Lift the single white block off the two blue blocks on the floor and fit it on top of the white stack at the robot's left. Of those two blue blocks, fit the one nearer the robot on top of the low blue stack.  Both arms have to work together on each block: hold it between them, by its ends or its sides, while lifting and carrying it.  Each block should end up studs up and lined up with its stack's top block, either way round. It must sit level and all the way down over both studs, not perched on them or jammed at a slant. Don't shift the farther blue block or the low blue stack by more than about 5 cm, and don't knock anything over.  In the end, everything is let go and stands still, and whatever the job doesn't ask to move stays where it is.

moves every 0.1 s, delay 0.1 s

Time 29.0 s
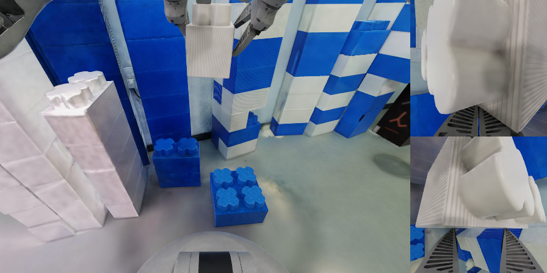C538 R523529419466564569508429570099e595522308 L482525423508564577497577436000e420494303 E500539

R489499495500497500500 L509502496 B492522508
R489499495500497500500 L509502496 B492522508
R489499495500497500500 L509502496 B492521508
R489499495500497500500 L509502496 B492521508
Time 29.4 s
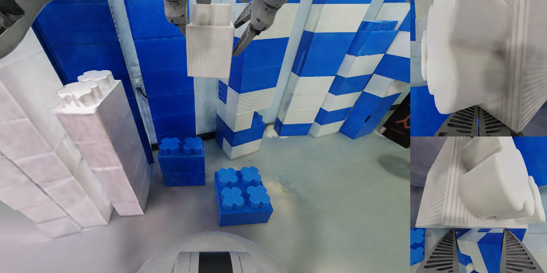C538 R523529419466564569508429570099e595522308 L482525423508564577497577436000e420494303 E500539

R489499495500497500500 L509502496 B492521509
R489499495500497500500 L509502496 B493522509
R489499495500497500500 L509501496 B493522508
R489499495500497500500 L509502496 B493522508
